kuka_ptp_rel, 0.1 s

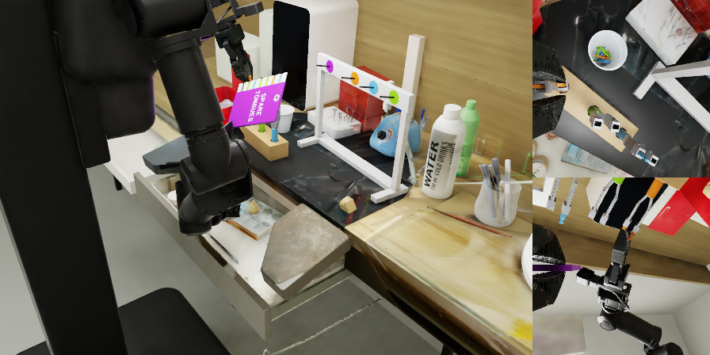R joints -8 -26 85 -74 72 65 -73, 262 -9 150, 54 62 57, -79 13 60, 7. L joints -82 59 -77 -116 87 72 2, 427 161 190, 20 -33 -92, -83 -56 2, 16. Camera -380 -1075 737, 49 70 -52, 81 -58 -1

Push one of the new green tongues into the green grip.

R: GRIP(0.0)
L: PTP_REL {A1 -1.71, A2 -0.39, A3 1.04, A4 0.40, A5 2.30, A6 1.84, A7 0.51}
L: GRIP(16.4)
